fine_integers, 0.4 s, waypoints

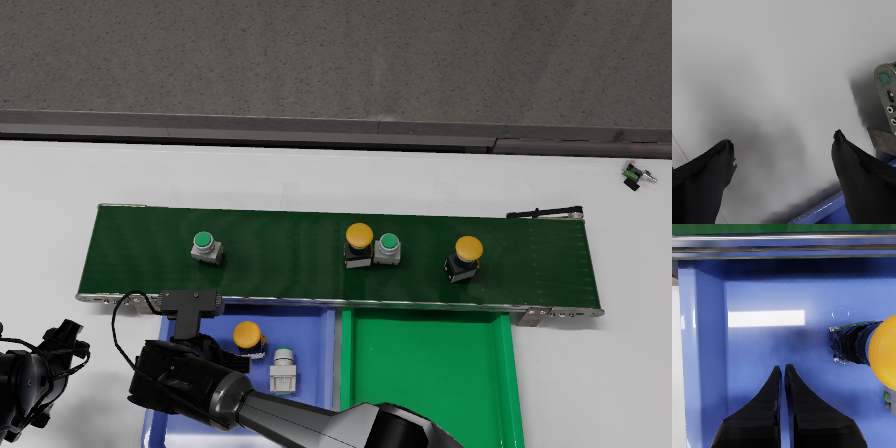R 254 160 39, 34 -1 -94, 0 -100 1, 0. L 214 334 93, 29 13 -95, 89 -41 21, 67. Camera 17 -7 871, 48 -1 -88, 1 -100 2
25421,15971,3914,30856,56,5486,0,21381,33384,9273,25541,16761,4936,6652

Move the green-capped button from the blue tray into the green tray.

20349,10529,5612,30484,1898,3567,4000,21361,33390,9253,25547,16755,4936,6582
